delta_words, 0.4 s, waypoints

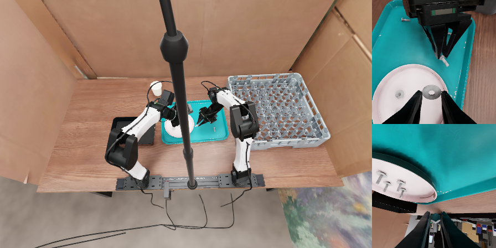R 62 902 502, -57 78 -26, 61 19 -77, 10. L -20 834 492, 60 78 20, 32 -1 -95, 20. Camera 989, -1 87 49, 100 2 0

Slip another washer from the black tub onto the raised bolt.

R left 4 up 17 away 15 tipnear 5 cw 5 tipleft 8 close 10 L right 22 down 5 near 2 ccw 1 close 11
